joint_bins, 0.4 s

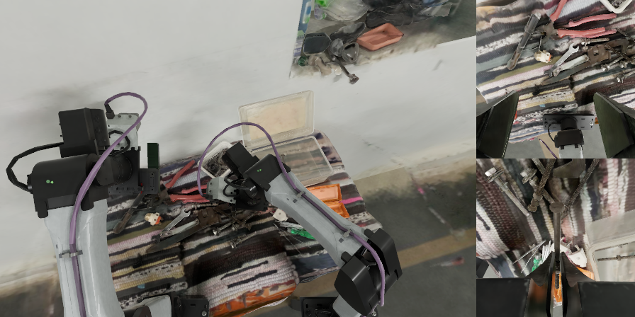R joints 40 105 91 -67 -9 -47, 272 1 122, 2 21 -98, 100 -3 1, 6. L joints 10 84 109 -86 4 10, 275 273 308, 49 1 -87, -2 -100 -2, 87. Camera 50 38 875, 44 1 -90, 0 -100 -1

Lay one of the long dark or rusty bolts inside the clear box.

104 148 156 113 124 89 0 128 128 128 128 128 128 255
